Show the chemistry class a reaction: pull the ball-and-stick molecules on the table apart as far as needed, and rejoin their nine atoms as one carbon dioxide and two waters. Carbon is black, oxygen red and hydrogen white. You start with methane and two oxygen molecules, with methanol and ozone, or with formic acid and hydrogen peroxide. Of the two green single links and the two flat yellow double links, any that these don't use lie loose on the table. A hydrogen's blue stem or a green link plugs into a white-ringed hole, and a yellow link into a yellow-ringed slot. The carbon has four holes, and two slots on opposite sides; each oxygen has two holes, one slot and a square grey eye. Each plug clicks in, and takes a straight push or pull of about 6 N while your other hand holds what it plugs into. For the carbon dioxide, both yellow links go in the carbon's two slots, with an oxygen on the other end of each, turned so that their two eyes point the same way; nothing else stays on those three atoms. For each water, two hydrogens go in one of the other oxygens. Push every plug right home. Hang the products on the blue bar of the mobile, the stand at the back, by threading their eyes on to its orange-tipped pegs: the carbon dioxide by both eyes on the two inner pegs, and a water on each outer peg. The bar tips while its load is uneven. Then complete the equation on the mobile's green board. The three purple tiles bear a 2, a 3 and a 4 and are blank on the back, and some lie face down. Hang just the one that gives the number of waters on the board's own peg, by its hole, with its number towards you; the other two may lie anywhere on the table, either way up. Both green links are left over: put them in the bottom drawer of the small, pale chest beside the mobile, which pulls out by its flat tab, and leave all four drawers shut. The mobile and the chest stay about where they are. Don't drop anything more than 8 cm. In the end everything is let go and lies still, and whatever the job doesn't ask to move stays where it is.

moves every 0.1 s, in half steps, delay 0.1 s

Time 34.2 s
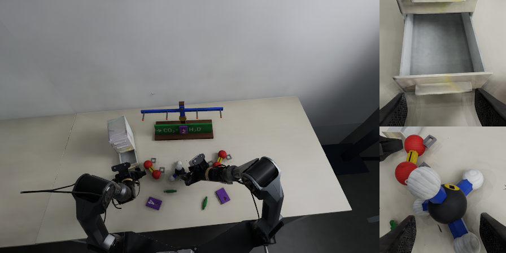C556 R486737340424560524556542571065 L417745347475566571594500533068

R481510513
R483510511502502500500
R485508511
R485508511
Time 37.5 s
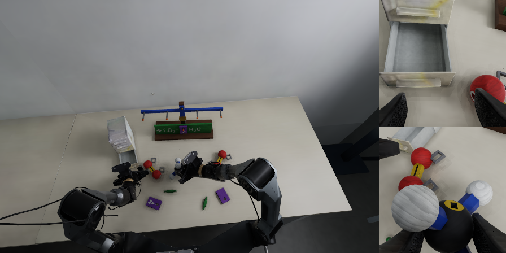C556 R480733344424559528551529581049 L427736345485565574594485532068

R510478503543476489490 L588472505508504454500
R510474503543476491490 L590468505508506454500
R508472505543478493490 L590466501506506454476
R508472507543478493490 L591466497504506454476
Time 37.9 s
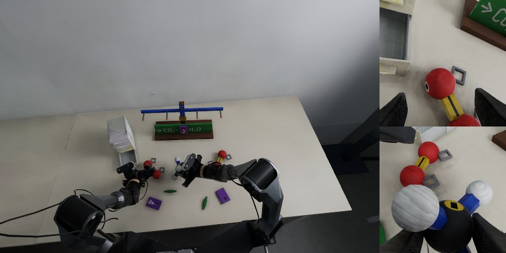C556 R482732344424559529539505592049 L441732345502564577587462530062

R508472507543480493490 L589464491499506456487
R510472507545480491490 L589464487497506456500
R510472507545480491490 L588464483495506456500
R510472507545482491490 L588464479493506455500
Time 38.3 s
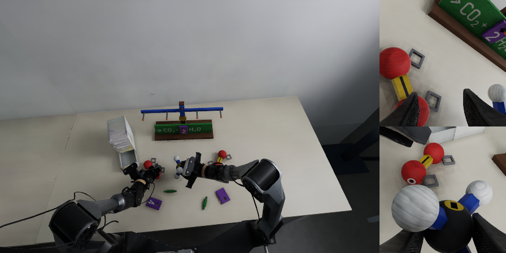C556 R483730345424557532526481595049 L455726343519562576576441529044

R509472509543482491490 L586462473491506455500
R509472509543482491490 L585462468489508455500
R509472509543482491490 L581462466487508459500
R510474507541484493490 L573464465487508463500
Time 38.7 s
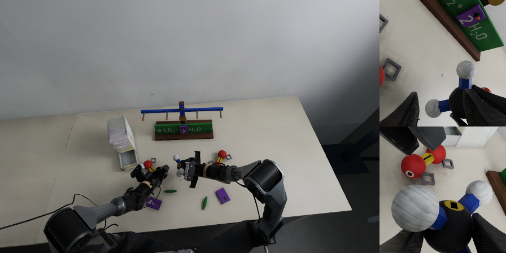C556 R484728346424555535512458590049 L468720338536559572560426531044

R508476505530490496490 L556472474490506471500
R508476505526492498490 L546476477492504477500
R506478506522494498490 L540478479491504481500
R506478506520494500490 L536478481493504483500
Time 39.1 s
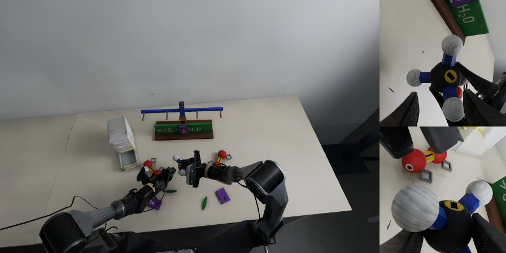C556 R485726346424553538501443582049 L477716332547557568548419535044

R506480506516496499490 L531480484495504486500
R506480504514496501490 L527482488497504488500
R504482504510498503490 L521484494497504492500
R504482504510498503490 L519486493499504492500
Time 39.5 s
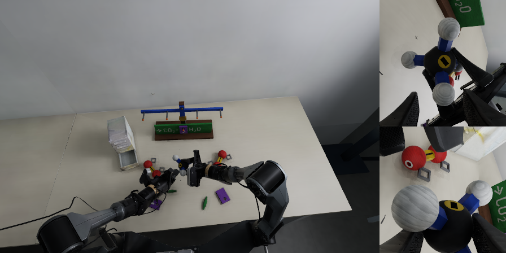C556 R486725347424552539496436577049 L481714329552556565541417538044

R504482504510498503490 L519486493499504492500
R506482504510498503490 L519486491499504492500
R506482504510500503490 L519486491499504492500
R504484504508500503490 L516488495498504494500
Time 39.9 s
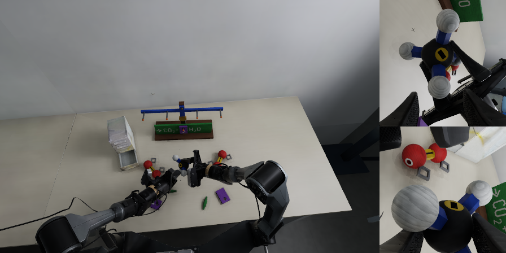C556 R486725347424551540494433574049 L482713328554555563539417540044

R502484504506500504490 L512490499
R502484502 L508492501
R502484502502502506490 L506492502
R502484502 L506492504
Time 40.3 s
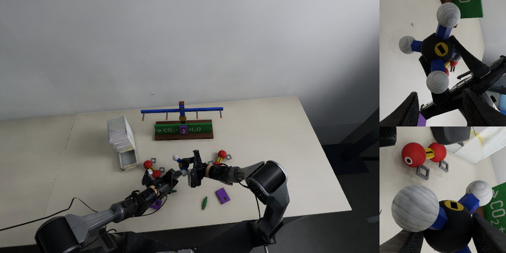C556 R486724347424551541493431572049 L483712327556555562538417541044

R502488504 L506492504
R500492504 L504492504
R500496502 L504496502
hold
